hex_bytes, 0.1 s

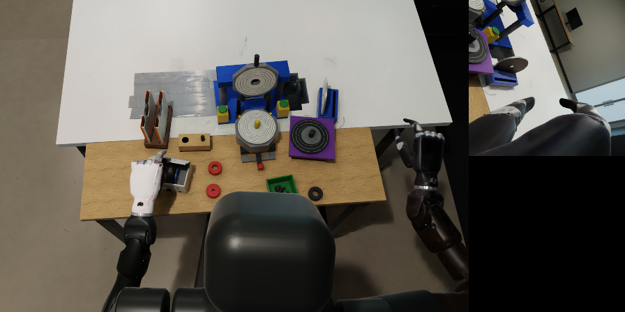R 448 923 486, -41 26 87, 33 -85 41, 29, tips -19 83 182, -20 130 191, -27 87 128, -44 92 126, -64 97 121. L -182 1022 432, 30 53 79, -1 -83 56, 29, tips -2 102 164, -4 155 169, 13 111 115, 30 104 112, 46 110 111. Camera 1180, 1 92 40, 100 -1 0

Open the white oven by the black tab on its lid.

800800800800800800AA880080080080080080080080080080080080080080080080284282E8478097F59F3800800800800800800800800800800800800800800800
